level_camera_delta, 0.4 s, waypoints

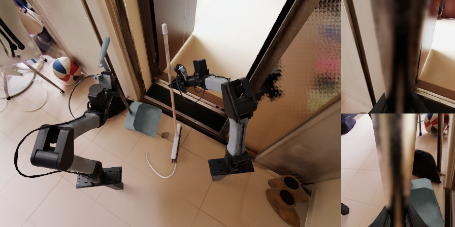R -11 799 601, -93 36 9, 19 26 95, 14. L -300 722 584, 7 17 98, 100 1 -7, 17. Camera 1314, -2 88 47, 100 2 0

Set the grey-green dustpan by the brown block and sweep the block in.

R502475507502503502486 L498549495491500502483
